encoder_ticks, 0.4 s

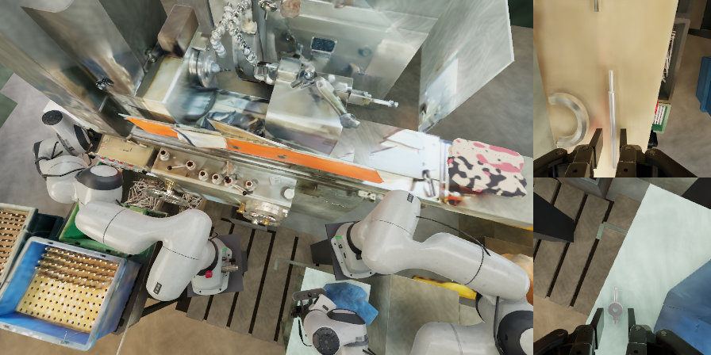R joints 54 -76 113 -152 100 113 81, -241 -71 -41, 8 0 -100, 5 -100 0, 28. L joints -117 -81 140 -48 55 133 131, 607 902 -25, 16 23 -96, -95 29 -9, 22. Camera -44 52 1059, 33 -2 -94, -10 -99 -2
2665,1181,3338,313,3186,3338,2966,28,717,1123,3639,1503,2675,3556,3539,22

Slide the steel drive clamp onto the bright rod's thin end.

2678,1188,3328,305,3150,3344,2998,28,720,1123,3637,1498,2672,3552,3540,21
